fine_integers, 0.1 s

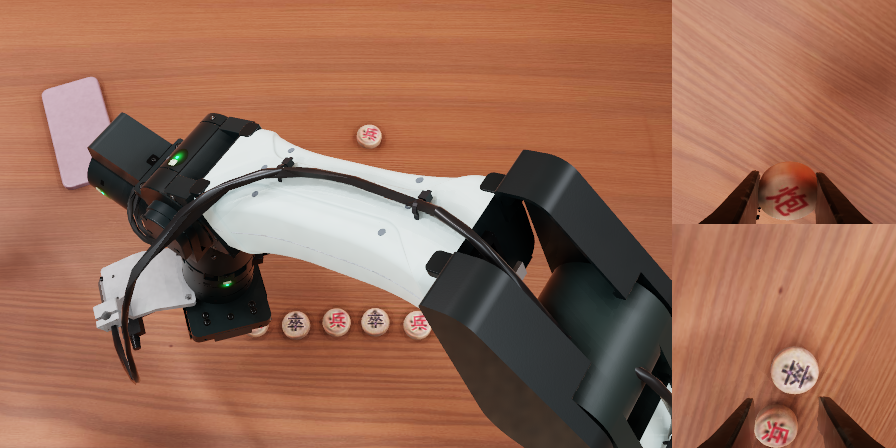R 230 133 39, -5 13 -99, 95 31 0, 32. L 240 388 84, 0 -1 -100, 52 -85 0, 23. Camera -7 20 707, 44 1 -90, 1 -100 0
23002,13253,3867,-17768,-24488,-1201,3246,23985,38773,8433,30179,8541,-33,2298

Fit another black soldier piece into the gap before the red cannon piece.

24772,7491,7789,-20042,-22947,-1893,3233,23862,36081,8401,29991,9366,-3,0
